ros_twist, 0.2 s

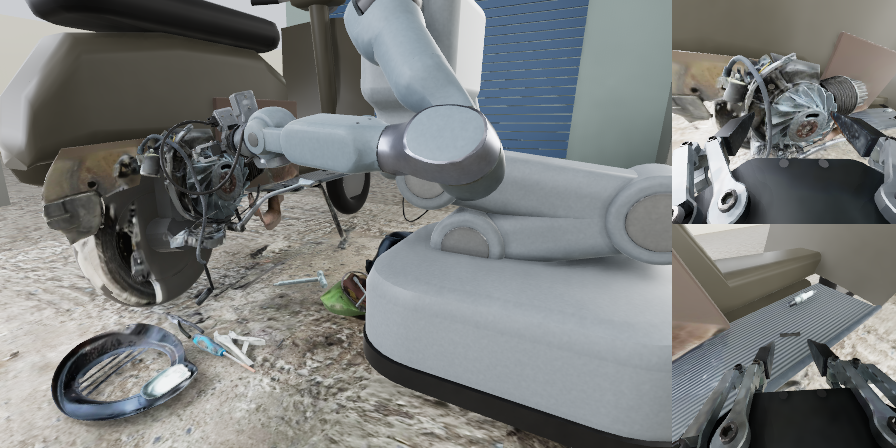R 506 -466 347, 71 -44 -55, -53 -85 -1, 49. L 428 232 472, 92 -34 -17, -30 -93 20, 101. Camera -317 909 551, 49 -83 -26, -86 -51 -1

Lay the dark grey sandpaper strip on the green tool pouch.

right_twist: {linear: {x: 0.072, y: -0.045, z: -0.061}, angular: {x: 0.00, y: -0.01, z: -0.01}}
right_gripper: {position: 0.048}
left_twist: {linear: {x: 0.000, y: 0.000, z: 0.000}, angular: {x: 0.00, y: 0.00, z: 0.00}}
left_gripper: {position: 0.101}
